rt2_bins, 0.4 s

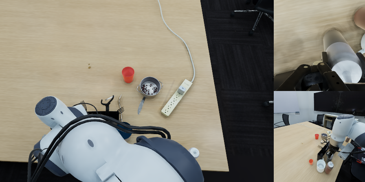R 388 358 124, 0 0 -100, 26 97 0, 47. Camera 171 92 986, 46 -1 -89, 0 -100 1

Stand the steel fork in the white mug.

0 128 128 137 128 128 128 62
